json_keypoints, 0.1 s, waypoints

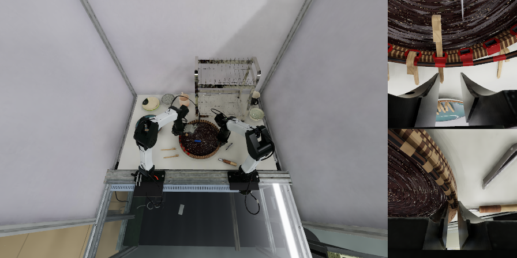R 218 -170 46, -1 0 -100, -44 -90 0, 14. L 307 144 59, -8 -8 -99, -98 20 7, 34. Camera -190 -4 979, 50 2 -87, 1 -100 -2
{"right": {"points": [219.7, -170.3, 166.5, 225.6, -155.0, 46.4, 210.8, -185.2, 46.5]}, "left": {"points": [317.1, 152.7, 178.0, 281.0, 148.8, 60.5, 333.5, 138.3, 57.0]}}

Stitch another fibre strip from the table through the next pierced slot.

{"right": {"points": [218.6, -171.9, 163.6, 218.8, -167.3, 43.3, 209.6, -185.1, 44.3]}, "left": {"points": [320.8, 154.3, 166.2, 290.5, 150.3, 47.0, 343.2, 139.3, 46.2]}}
